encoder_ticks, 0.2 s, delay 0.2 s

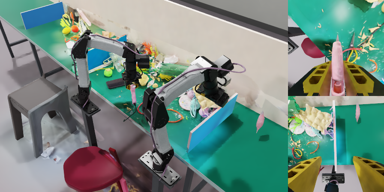R joints -14 78 96 -83 -7 -11, 277 -357 297, 45 1 -89, -1 -100 -2, 74. L joints -44 93 76 -72 -1 -103, 211 112 127, 2 1 -100, 86 -51 1, 22. Camera -522 -747 1031, 53 55 -65, 72 -69 0
1891,2932,3145,1107,1971,1921,74,1550,3111,2915,1224,2036,874,22

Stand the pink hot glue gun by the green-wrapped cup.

1891,2932,3145,1107,1971,1921,74,1691,2982,2795,1233,2046,1024,16
